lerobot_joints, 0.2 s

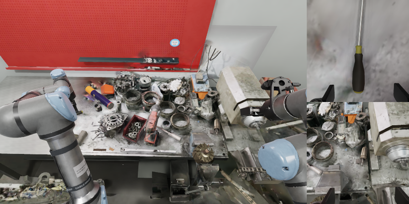R joints -72 -53 -111 -77 81 15, 375 -412 441, 51 -1 -86, 1 -100 1, 87. L joints -62 -125 -84 -61 90 -95, 667 556 60, 0 0 -100, 84 54 0, 88. Camera -52 -24 959, 67 3 -74, 5 -100 1
{"right_j1.pos": -71.9, "right_j2.pos": -52.7, "right_j3.pos": -111.2, "right_j4.pos": -76.8, "right_j5.pos": 80.7, "right_j6.pos": 14.7, "right_grip.pos": 99, "left_j1.pos": -61.8, "left_j2.pos": -125.2, "left_j3.pos": -84.3, "left_j4.pos": -60.5, "left_j5.pos": 89.9, "left_j6.pos": -94.5, "left_grip.pos": 100}

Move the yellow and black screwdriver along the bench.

{"right_j1.pos": -71.9, "right_j2.pos": -52.7, "right_j3.pos": -111.2, "right_j4.pos": -76.8, "right_j5.pos": 80.7, "right_j6.pos": 14.7, "right_grip.pos": 99, "left_j1.pos": -61.9, "left_j2.pos": -125.9, "left_j3.pos": -83.7, "left_j4.pos": -60.6, "left_j5.pos": 90.0, "left_j6.pos": -95.9, "left_grip.pos": 100}
